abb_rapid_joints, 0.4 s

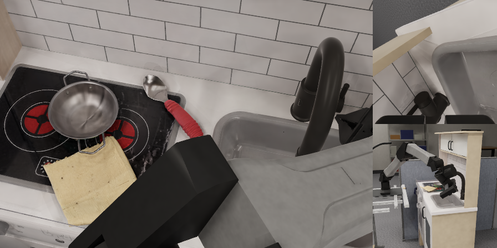R joints -50 141 119 -43 -36 69, 449 -324 144, 66 12 -74, -71 40 -58, 0. Camera 98 -205 632, 52 12 -85, 23 -97 0
MoveAbsJ [-49.7,140.6,118.5,-43.4,-35.9,69.4], vmax, fine, tool0;
g_MoveTo 0.0;

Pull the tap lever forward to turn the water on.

MoveAbsJ [-46.9,137.0,113.0,-26.5,-36.1,85.3], vmax, fine, tool0;
